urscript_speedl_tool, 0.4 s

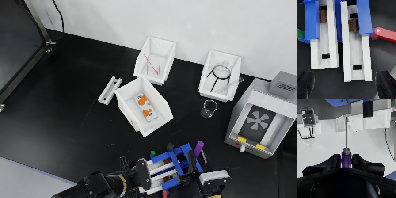R 157 631 191, -18 10 98, -98 -10 -17, 18. L -24 696 120, 45 87 22, 27 11 -96, 67. Camera 790, 0 84 54, 100 -1 0

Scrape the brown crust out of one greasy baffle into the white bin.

speedl(in_tool([0.000, 0.000, 0.000, 0.00, 0.00, 0.00]), a=5) # right
rq_move(255) # right
speedl(in_tool([-0.024, 0.019, -0.001, -0.02, 0.00, -0.16]), a=5) # left
rq_move(79) # left
